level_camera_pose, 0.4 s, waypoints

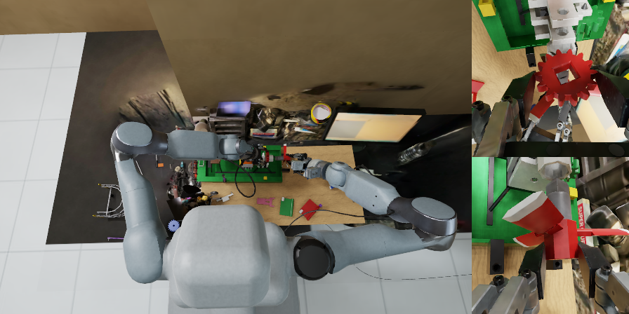R 241 1189 357, -51 73 46, 1 -53 85, 28. L 133 1142 350, 55 82 13, 0 -16 99, 54. Camera 1460, -1 96 29, 100 1 0
R560797339449573546501447585028 L533785338555582513500484599054

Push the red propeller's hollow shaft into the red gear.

R560797339449573546501448585014 L533786338557581512500485599039
